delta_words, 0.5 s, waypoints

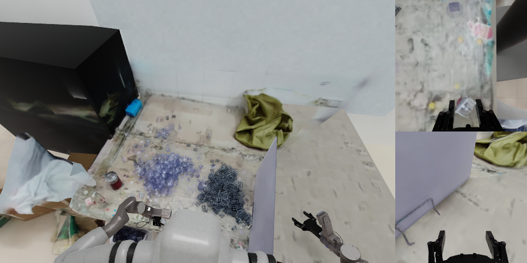R 557 1083 277, -33 56 76, 91 -3 42, 70. L -202 1253 297, 42 90 -7, -17 0 -99, 35. Camera 1290, 1 78 62, 100 -1 0

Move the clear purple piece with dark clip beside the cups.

L left 104 down 4 away 74 ccw 18 tipleft 1 close 6
